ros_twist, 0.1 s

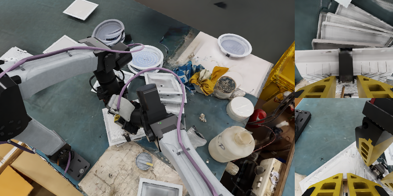R 214 206 120, -21 77 -60, 96 27 1, 4. L 254 240 100, -11 -27 -95, 76 -64 9, 24. Camera 95 1 689, 37 26 -89, 57 -82 0

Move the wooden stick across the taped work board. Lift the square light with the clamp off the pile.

right_twist: {linear: {x: 0.000, y: 0.000, z: 0.000}, angular: {x: -0.01, y: 0.01, z: -0.04}}
right_gripper: {position: 0.000}
left_twist: {linear: {x: 0.000, y: 0.000, z: 0.000}, angular: {x: 0.00, y: 0.00, z: 0.00}}
left_gripper: {position: 0.000}
